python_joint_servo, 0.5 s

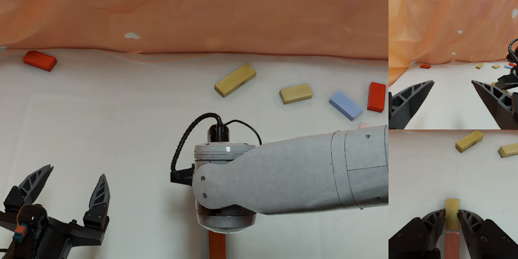R joints 0 -68 -32 -106 145 -8 -59, 407 -22 21, 43 3 -90, 4 -100 -1, 26. L joints 137 -78 -93 -136 -10 13 -4, 354 193 125, 95 -16 -28, -16 -99 2, 79. Camera 94 0 793, 46 2 -89, 5 -100 0
right.servo_j([-0.004, -1.186, -0.564, -1.853, 2.539, -0.136, -1.034])
right.gripper.move(0.026)
left.servo_j([2.395, -1.365, -1.630, -2.373, -0.177, 0.234, -0.064])
left.gripper.move(0.079)

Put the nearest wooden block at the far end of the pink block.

right.servo_j([-0.012, -1.185, -0.577, -1.883, 2.528, -0.164, -1.045])
right.gripper.move(0.000)
